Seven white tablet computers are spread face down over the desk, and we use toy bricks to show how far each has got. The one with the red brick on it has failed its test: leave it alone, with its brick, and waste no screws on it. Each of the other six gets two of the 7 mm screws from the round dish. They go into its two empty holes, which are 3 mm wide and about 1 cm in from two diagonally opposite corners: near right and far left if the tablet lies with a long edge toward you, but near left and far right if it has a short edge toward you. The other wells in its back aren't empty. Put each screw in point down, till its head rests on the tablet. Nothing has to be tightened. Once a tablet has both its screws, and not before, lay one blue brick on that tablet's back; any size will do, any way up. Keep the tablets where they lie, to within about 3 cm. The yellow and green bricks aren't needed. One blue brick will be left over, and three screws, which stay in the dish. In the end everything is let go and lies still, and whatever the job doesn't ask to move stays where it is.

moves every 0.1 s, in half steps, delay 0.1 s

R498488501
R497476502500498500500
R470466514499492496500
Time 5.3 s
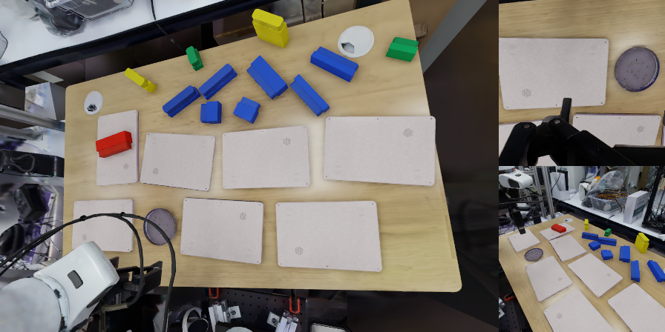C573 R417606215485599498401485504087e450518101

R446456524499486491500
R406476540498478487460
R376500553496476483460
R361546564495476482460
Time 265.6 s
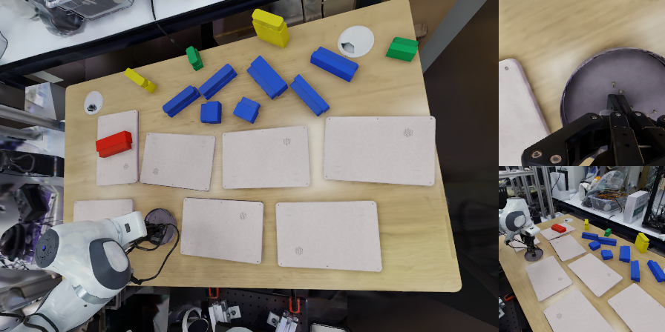C573 R382672222500600496406501535002e430516170

R526404530504454475498
R536392551504438468498
R549396573501426460498
R557408587496422456498
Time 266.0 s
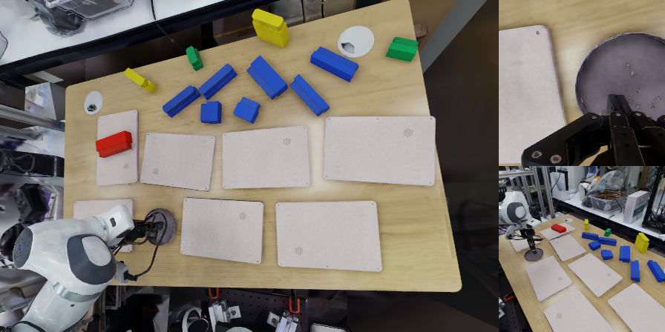C573 R389661229518598500402518505002e431515166

R562424598492420454498
R564438604487422453498
R562452608481424452498
R560464612474426450498
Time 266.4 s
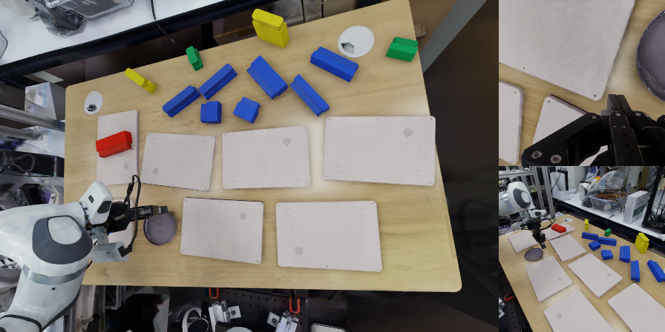C573 R400653244540591507414540467002e431516169

R560472617469428449498
R558476621466430448498
R556480622461434449498
R555482620459438448498
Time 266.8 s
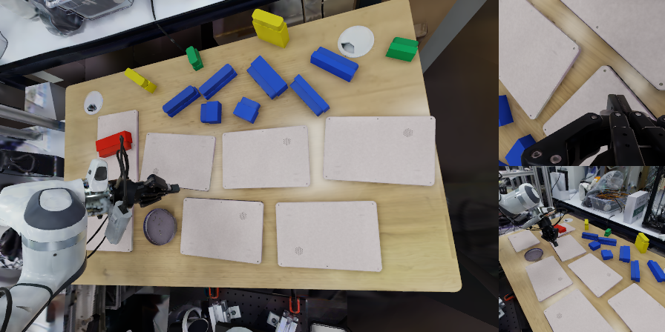C573 R410652258557581511441551437002e428521178

R551486618456442448498
R549488617453444447498
R544492611449448445498
R540496609446452445498
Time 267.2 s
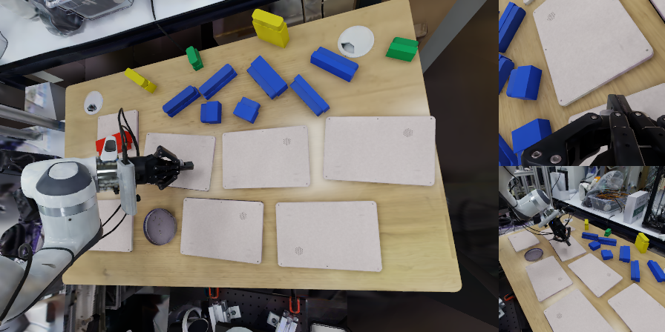C573 R420653274574566516477546414002e423530189

R530502594449458448498
R520506584450464450498
R509508565457472460498
R500508549463480465498
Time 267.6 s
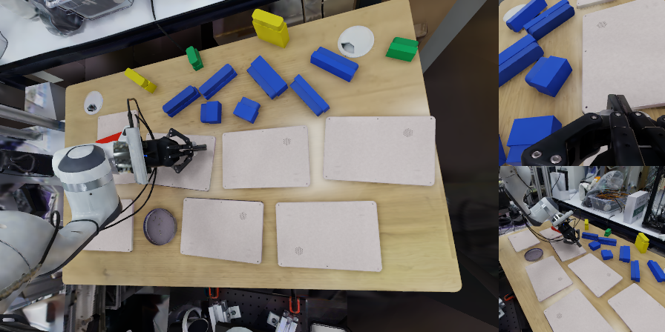C573 R427657286585549519506525404002e419542198

R493504535473486475498
R488498525479492481498
R487492519485496486498
R486488515490498490498
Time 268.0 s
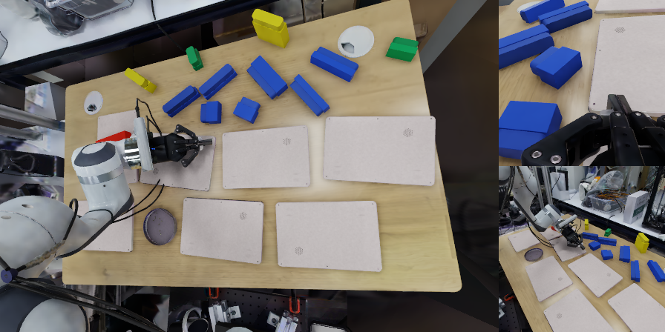C573 R427662289589542520515513402002e415550202

R486484512494500495498
R487480509
R489476508
R487472506
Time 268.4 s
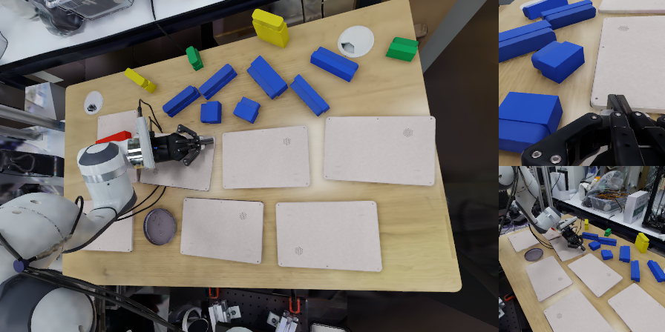C573 R427665290589540520517512402002e414553203

R489470505
R489470505
R488470504
R488474504
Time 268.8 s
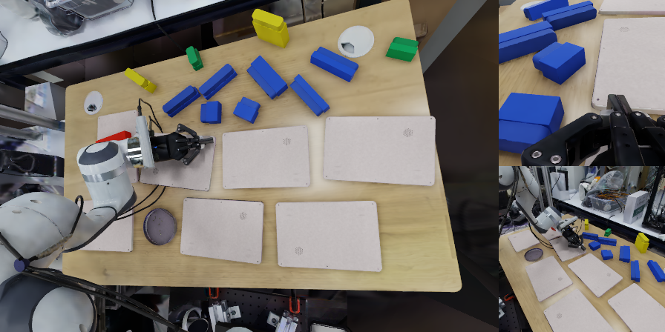C573 R427663290590540520517511402002e414553203

R492482499
R495490493
R498498490
R500500490
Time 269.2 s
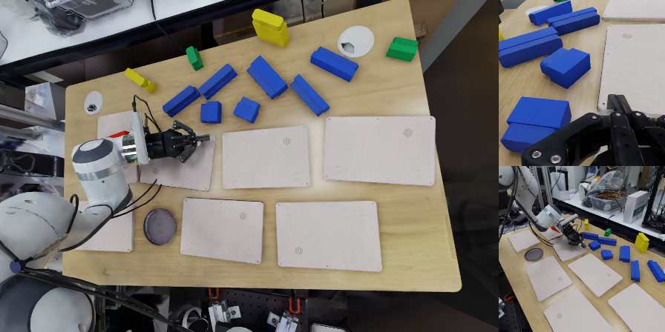C573 R426661291590539519517511402002e413553203

R500500493
R501498494
R502498496
R503498498
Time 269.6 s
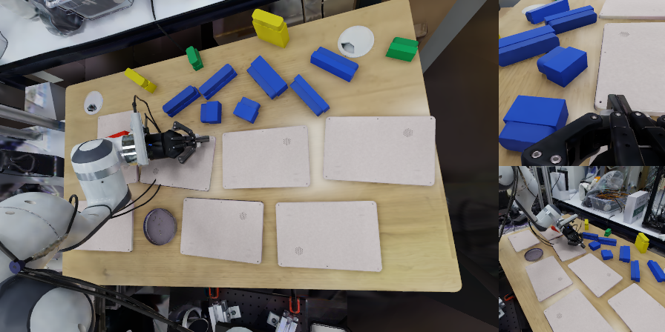C573 R425661291590540519516510402002e413553203

R503498498
R503500498
R502502496
R502502496
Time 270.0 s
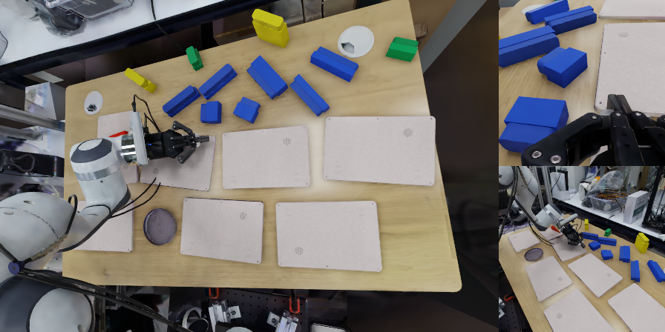C573 R426661290590540518515510402002e414552203

hold
hold
hold
hold
